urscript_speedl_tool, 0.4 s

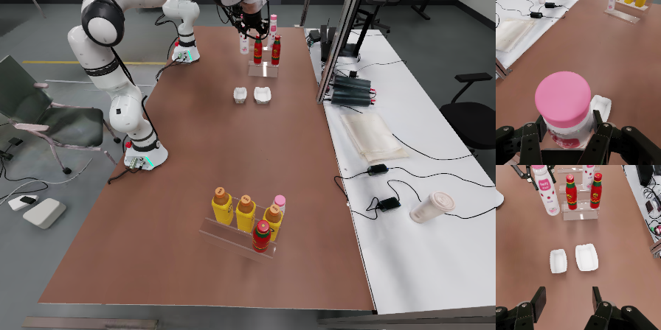R 25 445 1054, 7 84 53, 99 1 -15, 62. L -20 564 1420, 26 71 -66, -93 0 -37, 55. Camera 930, 0 80 59, 100 0 0

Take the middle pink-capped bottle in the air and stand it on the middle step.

speedl(in_tool([0.000, 0.000, 0.000, 0.00, 0.00, 0.00]), a=5) # right
rq_move(69) # right
speedl(in_tool([-0.066, -0.019, -0.094, 0.11, -0.01, -0.11]), a=5) # left
rq_move(135) # left
